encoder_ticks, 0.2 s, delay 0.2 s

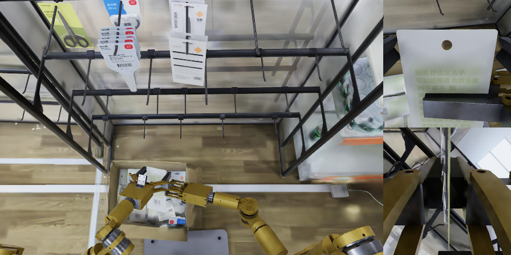R joints -103 96 82 -76 88 46 113, 324 98 598, 30 93 -21, -61 35 71, 5. L joints 90 108 -41 -106 35 80 -42, 369 82 629, 62 -35 -70, -30 -93 20, 90. Camera 68 -50 1909, 35 -1 -94, -5 -100 -1
875,3139,2985,1178,3054,2571,3335,5,3072,3276,1580,843,2445,2953,1571,90

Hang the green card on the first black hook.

875,3138,2985,1178,3054,2569,3337,0,3072,3276,1580,843,2446,2955,1571,69
